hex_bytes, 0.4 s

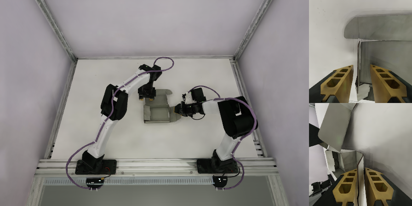R 124 931 467, -67 71 20, 73 69 0, 9. L -54 914 544, -11 99 -2, 99 11 1, 35. Camera 955, 0 87 49, 100 0 0

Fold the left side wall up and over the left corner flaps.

8057F97FE800800800EA37907E668D7B58198019C1
